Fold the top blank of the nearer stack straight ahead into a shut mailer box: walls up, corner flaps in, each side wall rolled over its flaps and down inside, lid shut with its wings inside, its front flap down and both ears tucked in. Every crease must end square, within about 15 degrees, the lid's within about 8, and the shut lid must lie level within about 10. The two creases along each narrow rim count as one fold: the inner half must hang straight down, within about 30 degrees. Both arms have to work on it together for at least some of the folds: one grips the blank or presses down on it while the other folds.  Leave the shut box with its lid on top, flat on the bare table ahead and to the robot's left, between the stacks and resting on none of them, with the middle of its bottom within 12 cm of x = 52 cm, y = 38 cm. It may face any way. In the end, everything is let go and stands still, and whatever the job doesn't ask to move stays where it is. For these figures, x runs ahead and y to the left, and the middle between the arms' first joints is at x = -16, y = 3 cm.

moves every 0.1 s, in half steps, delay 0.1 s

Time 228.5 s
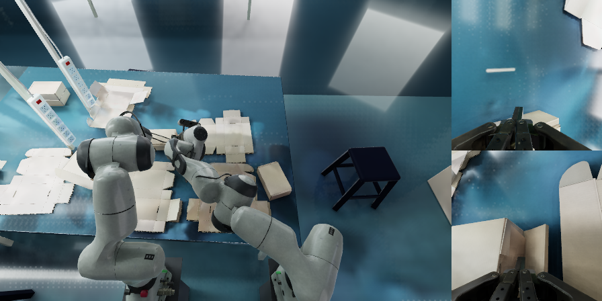C555 R432786463455577546589544512000e509705333 L380784461497586550494450586000e419656351

R479488504
R479488504
R477488503
R481488502
R484488500e506502510
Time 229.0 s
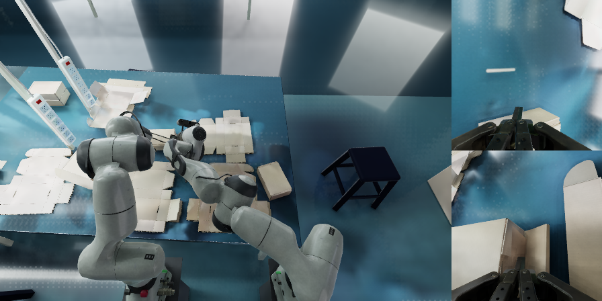C555 R430786464455576546589545512000e510706334 L380784461497586550494450586000e419656351

R485490501
R487488501
R487484501
R487482501
R488484499
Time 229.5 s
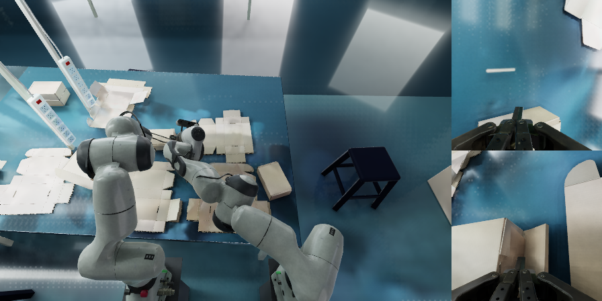C555 R430786464456577547589544512000e510707334 L380784461497586550494450586000e419656351

R490488498
R494492499
R498496498
hold
hold
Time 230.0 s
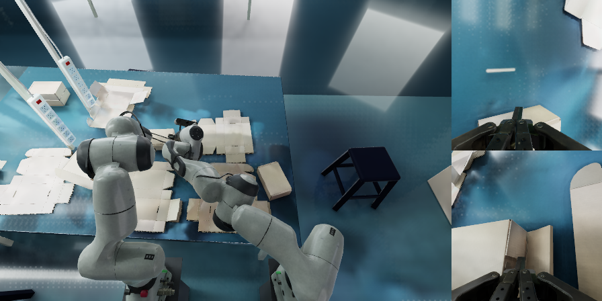C555 R428785464456577547589544512000e511707335 L380784461497586550494450586000e419656351

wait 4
R505498497
R507494497
R511490496
R513486495
R520480494
R524474493
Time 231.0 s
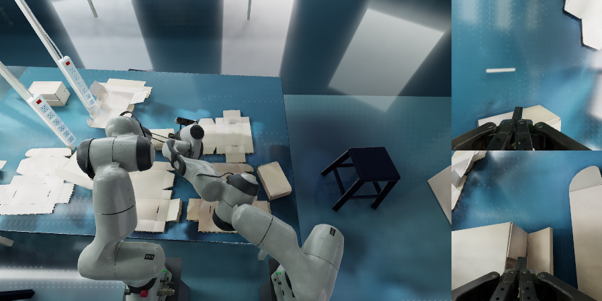C555 R429783464456576547589545511000e511705335 L380784461497586550494450586000e419656351

R530470492
R535470491
R539480490
R541488489
R543496489
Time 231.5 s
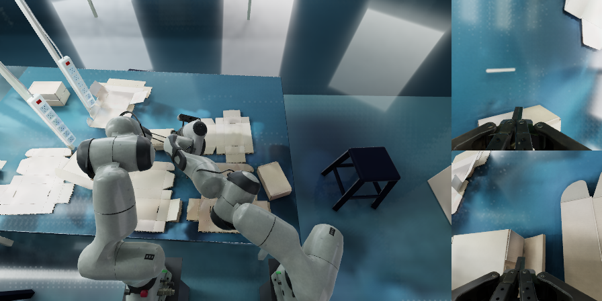C555 R434778465457577547589543512000e510698333 L380784461497586550494450586000e419656351

R543498489
R541498491
R539496492
R532504493
R528512494
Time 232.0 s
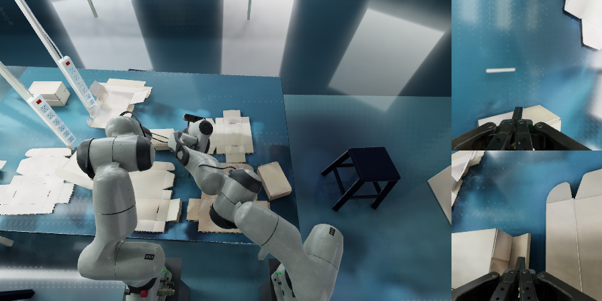C555 R441778465457578546590543512000e510693333 L380784461497586550494450586000e419656351

R519518496
R513522499
R508522502
R507524506
R507524508
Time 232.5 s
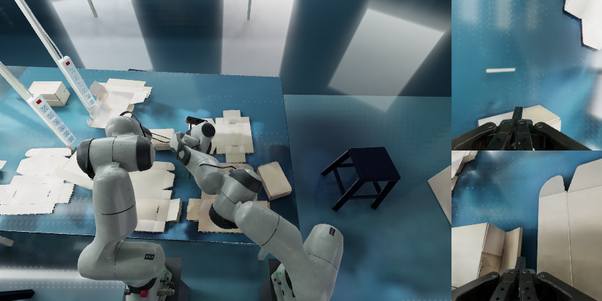C555 R443782463457578545590543512000e510692332 L380784461497586550494450586000e419656351

R508526510
R506524511
R505522513
R497516514e506522511
R490512516505502503500e506524511
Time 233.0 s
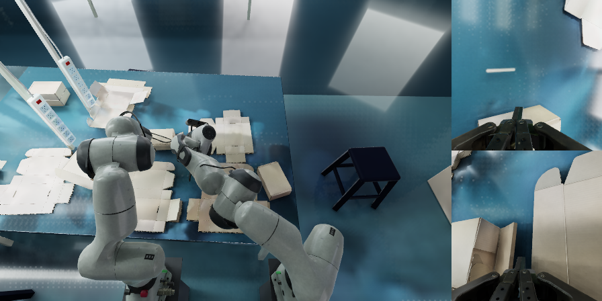C555 R444786462457579545590543511000e510693333 L380784461497586550494450586000e419656351

R482508517505500503500
R478506518
R480500518
R484498519
R484494519
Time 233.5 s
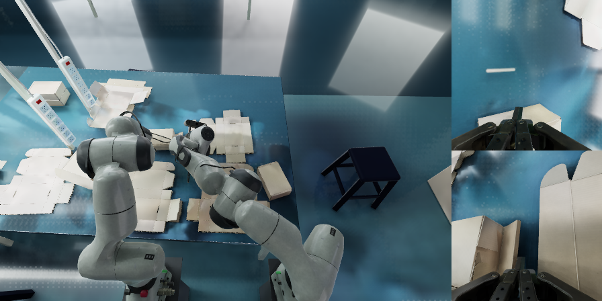C555 R440786462456578545589544512000e510694333 L380784461497586550494450586000e419656351

R486490519
R486488517
R486486517
R484488515
R485488513
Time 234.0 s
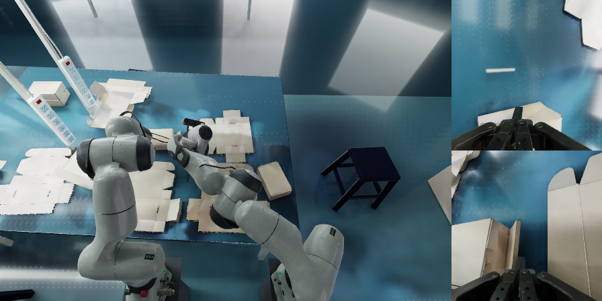C555 R438783462455577545589545512000e510694333 L380784461497586550494450586000e419656351

R483490511
R481492510
R480494508
R480498508
R480502508
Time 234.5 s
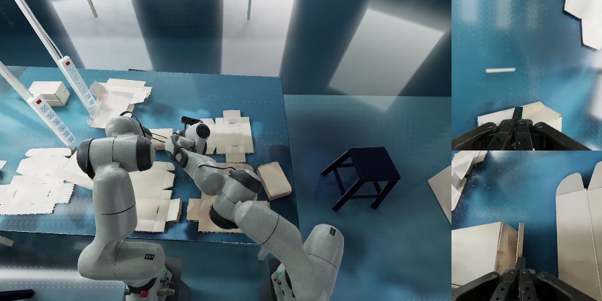C555 R435780463455576546588545512000e510694333 L380784461497586550494450586000e419656351

R480504508
R486508509
R486508509
R486508507
R486508507
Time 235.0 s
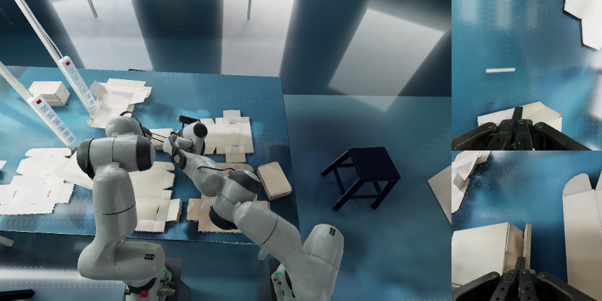C555 R432778463455576546588545512000e510696333 L380784461497586550494450586000e419656351

R484510507
R484510507
R487512505
R489512506
R490512506
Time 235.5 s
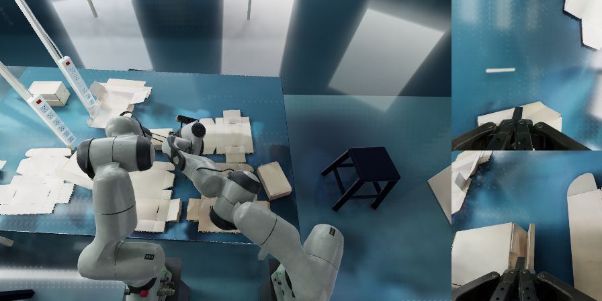C555 R430778463455576546588545512000e510697333 L380784461497586550494450586000e419656351

R492512507
R494510507
R497510505
R497510505
R497510505
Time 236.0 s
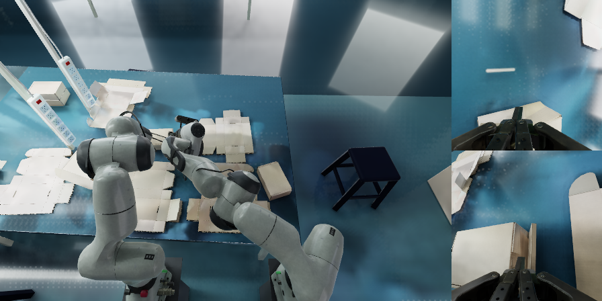C555 R429778463455576546589545512000e510698333 L380784461497586550494450586000e419656351

R497510505
R495508503
R498506502
hold
hold
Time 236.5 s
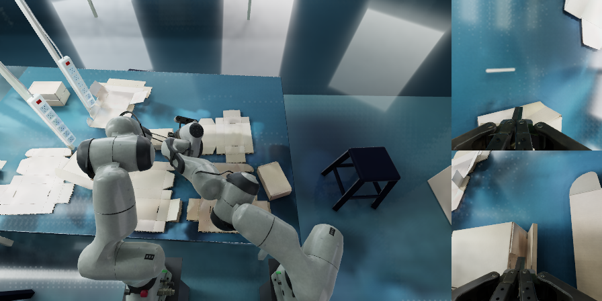C555 R429780463456577547589543512000e510701333 L380784461497586550494450586000e419656351

R502494502
R502494500
R500496500
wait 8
R501486494 L491498496
R503476488 L483494494
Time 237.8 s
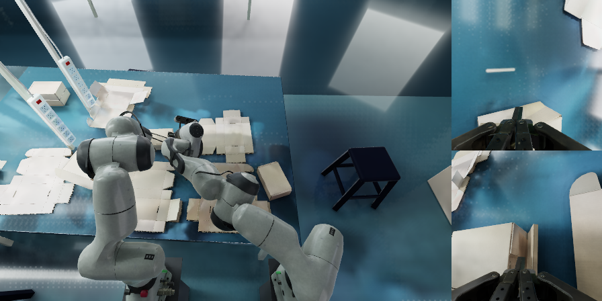C555 R429779464456577547589544512000e510701333 L380784461497586550494450586000e419656351

R503472484 L480486489
R509470479 L479480485
R511478476 L486462481
R513486476 L495446476
R519494478 L506436471
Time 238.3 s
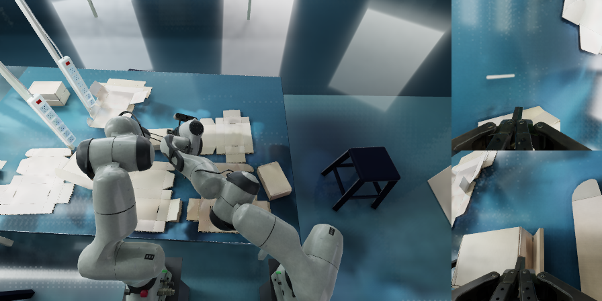C555 R428774463455576547588545511000e509697332 L377782461495586551494449586000e419655350

R524502483 L519434461
R534504485 L535452450495498495500
R539504488 L547470445495498495500
R543504489 L562486442495498495500
R545502489 L568492443495496495500
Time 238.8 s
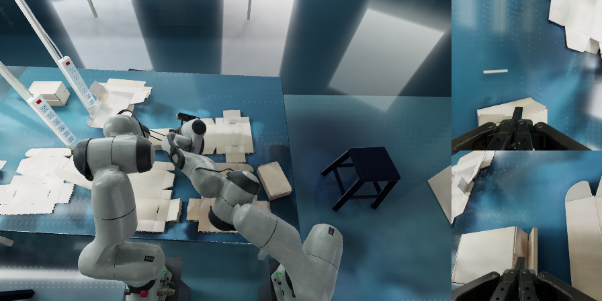C555 R432773463456577547589545511000e509693331 L380774460495586552496448586000e421650346

R543500489 L560492450497494495500
R541500489 L555490457499494496500
R533510489 L537494463499494496500
R529518490 L521500468499494494500
R520526492 L510506472499494494500
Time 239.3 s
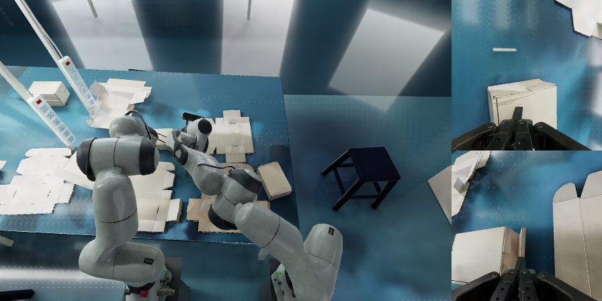C555 R438774462455577545589545511000e509689331 L390775456495586550498450586000e425648344

R515530495 L506512475499494494500
R511532496505500497500 L503512476501494496500
R506532499507500497500 L500514480501494496500
R506532501507500495500 L498514481
R503534505507500495500 L498514483
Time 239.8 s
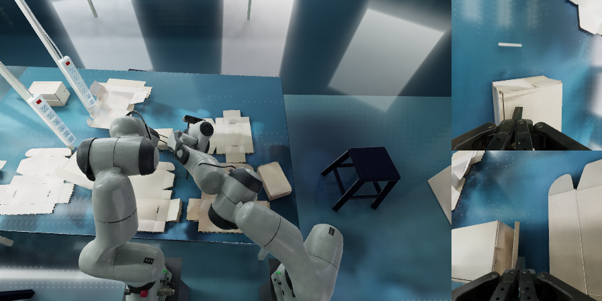C555 R439778461455578544588546510000e510689331 L392777455496587550496450586000e425648344

R503530507507500495500 L495514485
R498528508509500498500e504522511 L495512487
R494524511509500498500 L494512489
R491524512509500498500 L496512489
R493520513509498496500 L496510489
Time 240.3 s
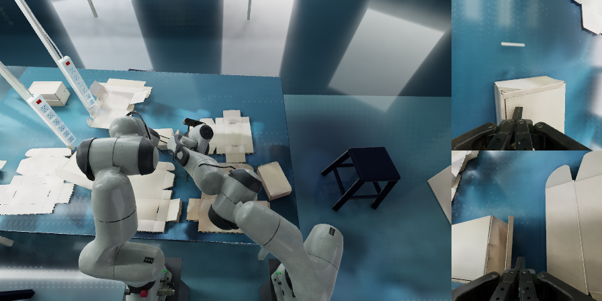C555 R439782460455578544588546509000e510691331 L392778454496587550495450586000e424648345

R497516516510498494500 L496510489
R499512514510498494500 L496510489
R501510515510498494500 L496510489
R503510515508498493500 L496510489
R503510515508498493500 L496510491
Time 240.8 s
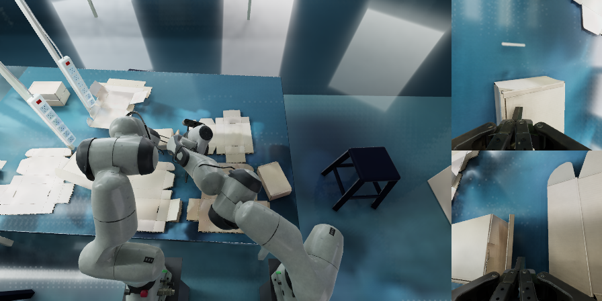C555 R438783460455577544588546510000e510692332 L391778454496586550495450586000e424648345

R504510511507498495500 L498510491
R502508509 L498508491
R499506504 L498508491
L498508491
L498508491
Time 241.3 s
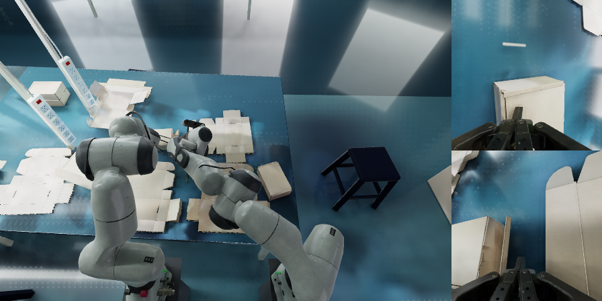C555 R438784461456577547589544512000e510694333 L391778454496586551494449586000e424648345

R500496498 L498508491
R502496498 L498508491
R502498498 L497508493
R503498497 L497508493
R501498496 L497508493
R501498496 L497508493
R501498496 L497508493
R501498496 L497508493
R501498496 L497508493
R501498496 L497508493
R501498496 L497508493
R501498496 L497508493
L497508493
R503500497 L497508493
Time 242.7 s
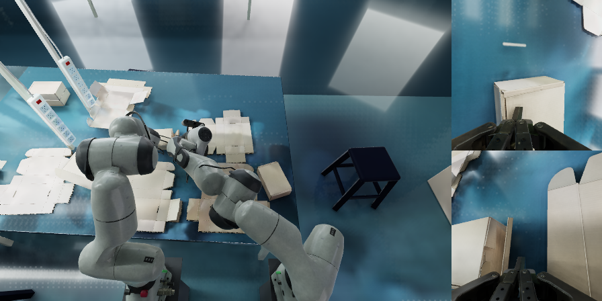C555 R438784462456577547589544512000e510694333 L391778454496586551494449586000e424648345

R505500497 L497508493
R505502497 L497508493
R502500498 L497508493
L497508493
L497508493
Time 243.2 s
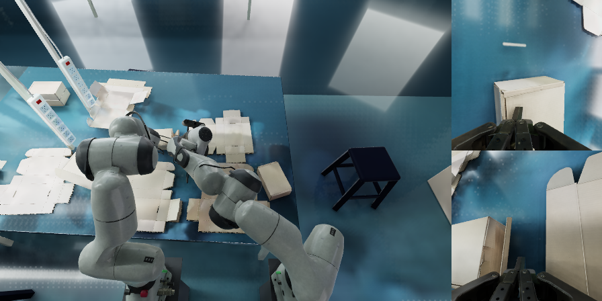C555 R439784461456577547589544512000e510694333 L391778454496586551494449586000e424648345

L497508493
L497508493
L497508493
R490502506 L497508493
R483504513 L497508493
R476504517 L497508493
R468504524 L497508493
R467506528 L497508493
R470510532 L497508493
R473512531 L497508493
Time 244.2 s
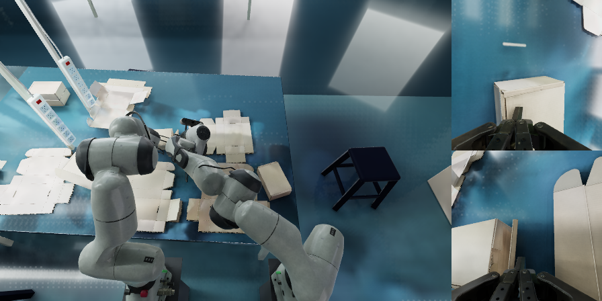C555 R435782462455577546589544512000e510695333 L391778454496586551494449586000e424648345

R471510528 L497508493
R472510523 L497508493
R471508518 L497508493
R472508514 L497508493
R473508512 L497508493
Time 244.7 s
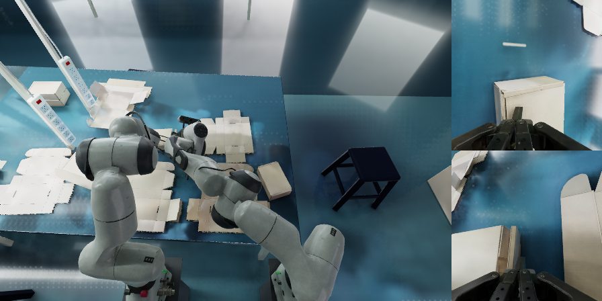C555 R432781465455576547589545512000e511700335 L391778454496586551494449586000e424648345

R475510511 L497508493
R477512511 L497508493
R479514510 L497508493
R480514508 L497508493
R482514508 L497508493
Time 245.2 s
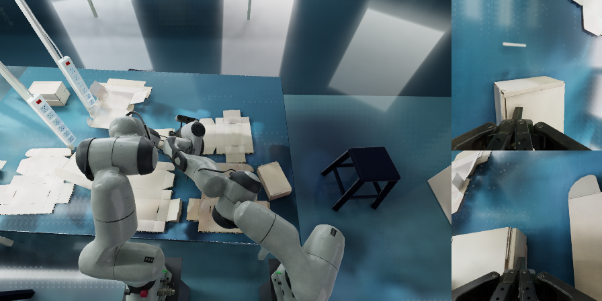C555 R429780465455576547589545512000e512702336 L391778454496586551494449586000e424648345

R482516506 L497508493
R484516507 L497508493
R484516507 L497508493
R487516505 L497508493
R489518506 L497508493
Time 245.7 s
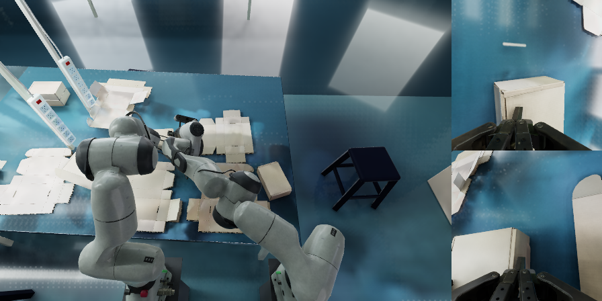C555 R428780466455576547589545512000e512703336 L391778454496586551494449586000e424648345

R490518506 L497508493
R492518507 L497508493
R493516505 L497508493
R489512504 L497508493
R483502502 L497508493
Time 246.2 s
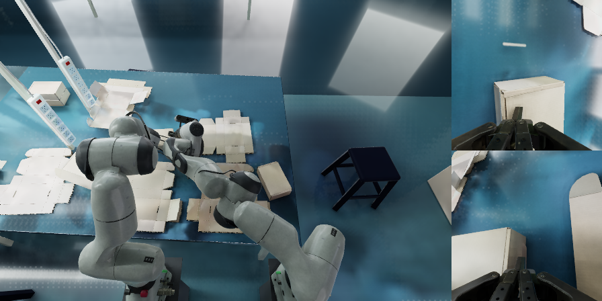C555 R429782466457577546589543511000e513705337 L391778454496586551494449586000e424648345

R478492499 L497508493
R478484497 L497508493
R486484499 L497508493
R496488499 L497508493
R502494500 L497508493
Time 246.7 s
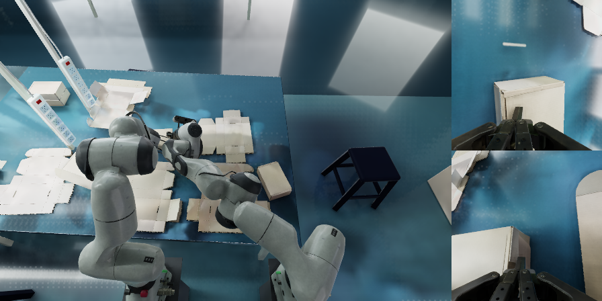C555 R426782466456577547589544512000e513709338 L391778454496586551494449586000e424648345

R504498499 L497508493
R504500499 L497508493
L497508493
L497508493
L497508493
L497508493
L497508493
L497508493
L497508493
L497508493
L497508493
R499498496 L497508493
R499498496 L497508493
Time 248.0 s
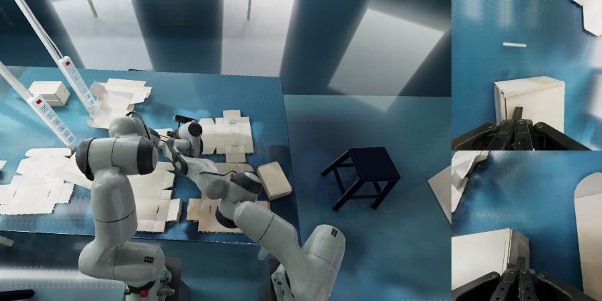C555 R427782467456577547589544512000e514708338 L391778454496586551494449586000e424648345

L497508493
L497508493
L497508493
L497508493
L497508493
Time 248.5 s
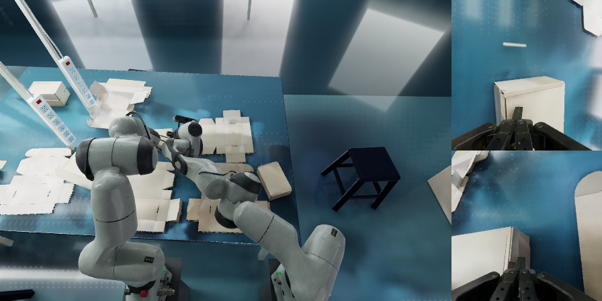C555 R427782466456577546589544512000e513707338 L391778454496586551494449586000e424648345

L497508493
L497508493
R503498503 L497508493
R507498504 L497508493
R514496503 L497508493
R516494503 L497508493
R518490502 L497508493
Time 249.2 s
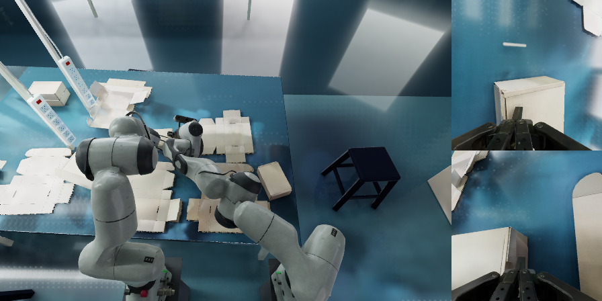C555 R428782466457577546589543512000e513706337 L391778454496586551494449586000e424648345

R516486500 L497508493
R513488499 L497508493
R515484499 L497508493
R518482500 L497508493
R514486501 L497508493
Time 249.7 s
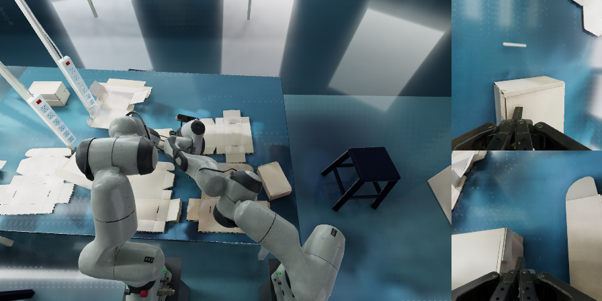C555 R431780466457578545590542513000e512702337 L391778454496586551494449586000e424648345

R510488502 L497508493
R505492503 L497508493
R501494504 L497508493
R501494504503504503500 L497508493
R501494506503504503500 L497508493
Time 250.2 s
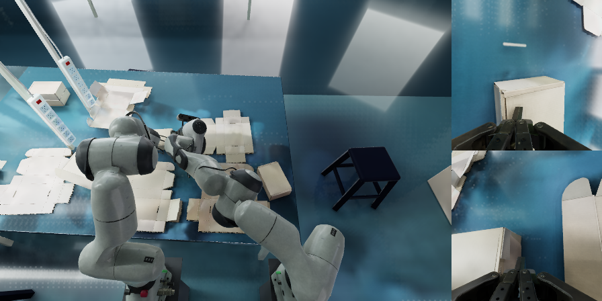C555 R433779466457578545590542513000e512699336 L391778454496586551494449586000e424648345

R501494506 L497508493
R501496504 L497508493
R501498504 L497508493
L497508493
L497508493
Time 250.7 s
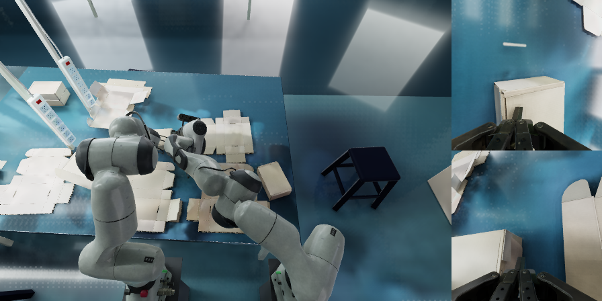C555 R432779466456577546589544512000e511699335 L391778454496586551494449586000e424648345

L497508493
R496486499 L498498491
R491472496 L498486491
R483468492 L498480491
R480468489 L498474491
R476480489 L489472495
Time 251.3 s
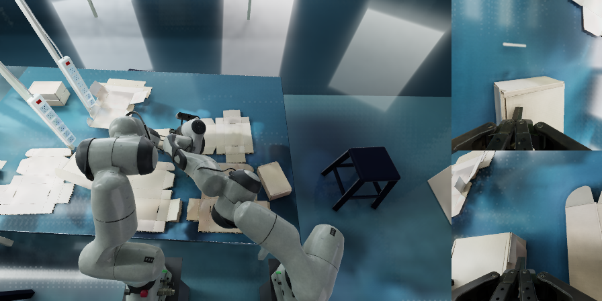C555 R431775466456576548589543513000e511698335 L391778454496586551493449586000e424648345

R474490488494502501500 L485472501
R472500488494502499500 L477472509
R472504490494502499500 L474472517
R473504494 L475472521
R480508500 L483474521
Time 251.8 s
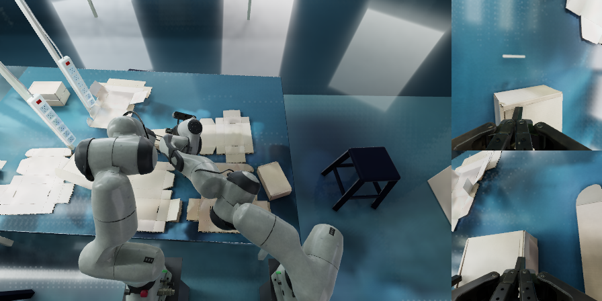C555 R427772464455576548589545512000e510698333 L386777454495586550494450586000e423648345

R483512502 L487480520
R485514503 L489484520
R485516503 L487486520
R485516503 L485488521
R485516503 L486492519
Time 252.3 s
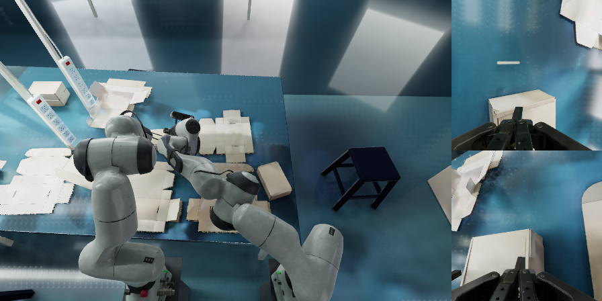C555 R424771463455576547588545512000e510698333 L383775455496586551494449586000e423648345

R487518503 L488496518
R489520502 L492502517
R491522502 L494504517
R495520505 L497502516
R495518505 L497498516
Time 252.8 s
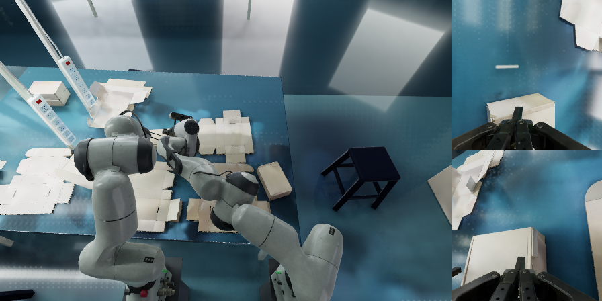C555 R423772463455576547588545512000e510700333 L381776456496586550494450586000e422649345

R495516505 L499494514
R495514505 L499492514
R495514505 L499490514
R494510507 L499490514
R490502506 L499492512
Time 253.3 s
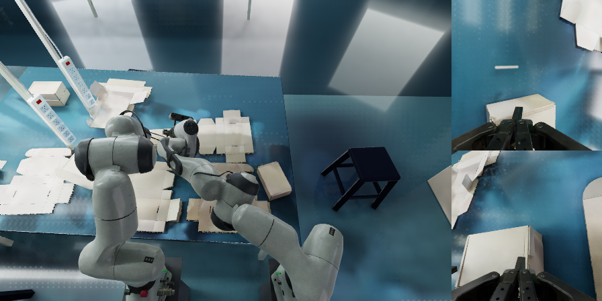C555 R424774463457577547589543511000e510701334 L381776457496586550494450586000e422649346

R489494504 L498496508
R488490499
R492490498
R497494497
hold
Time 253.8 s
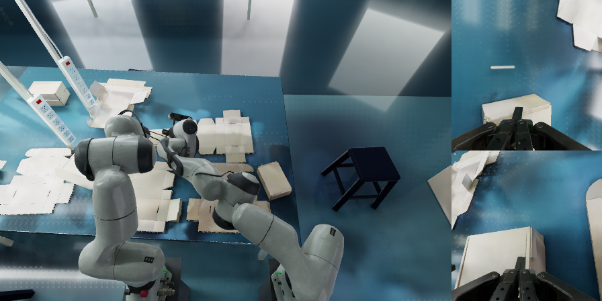C555 R422774464456577547589544512000e511704335 L381775458496587550493450586000e422650346

hold
R504500499
R504500499
R504500499
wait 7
R498496498
R498496498
R498498498
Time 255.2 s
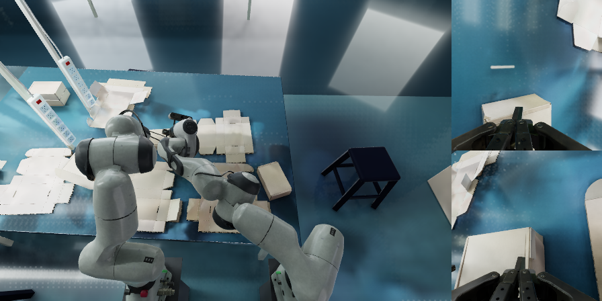C555 R422774464456577547589544511000e511703335 L381775458496587550493450586000e422650346

hold
hold
hold
hold
hold
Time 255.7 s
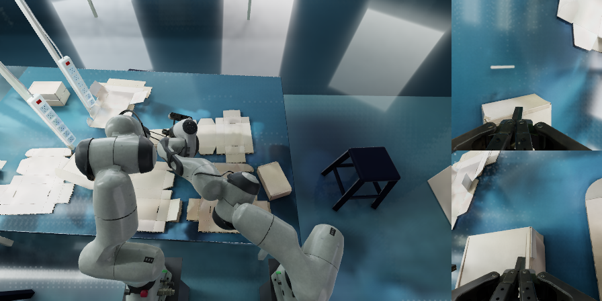C555 R422774464457577547589544511000e511703335 L381776458496587550493450586000e422650346

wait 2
R500504500 L500504498
R500510500 L500510498
R500512500 L500514498
R498516500 L500516498
R498514500 L500514500
R498514500 L500510502
R498512502 L501504504
R498510502 L501504504
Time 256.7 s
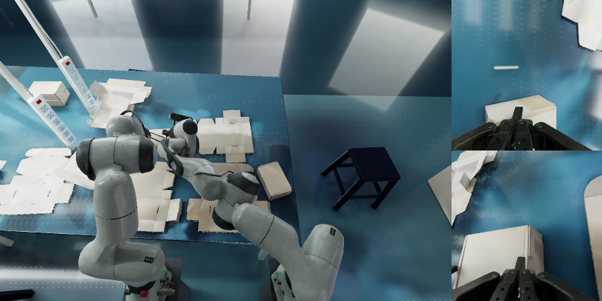C555 R423775463457577546589544511000e511703335 L381778457496587549493451587000e422650347

R498510502 L501504504
R498510502 L499504504
R499508504 L499504506
R501506504 L497504503
R501502504 L495502505
R503498507 L493502505
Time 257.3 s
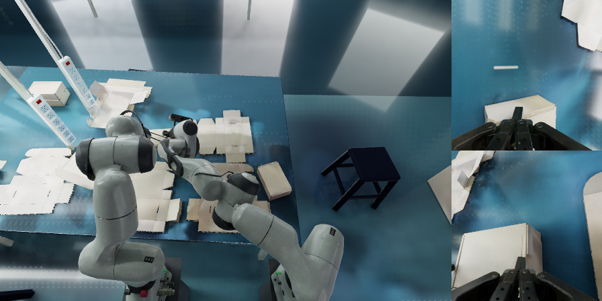C555 R423776463457578546590543510000e511704335 L381778457496587550493450586000e422651347

R505498505 L489502504
R509498506 L489504504
R509498506 L489504502
R507498506 L493504503
R505496505 L495504503
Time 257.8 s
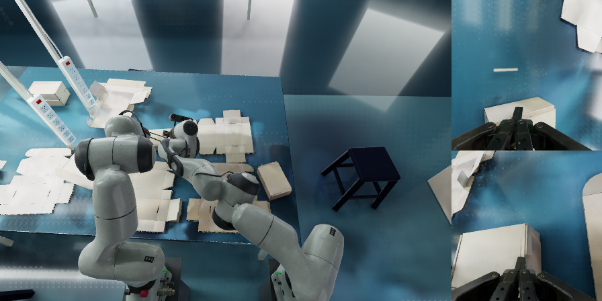C555 R423777463457578546590543511000e511704335 L380778457496587550493450586000e421651347

R503496505 L497504503
R503496503 L497504503
R500494502 L499504504
R498494500 L499504504
R496492499 L502504502
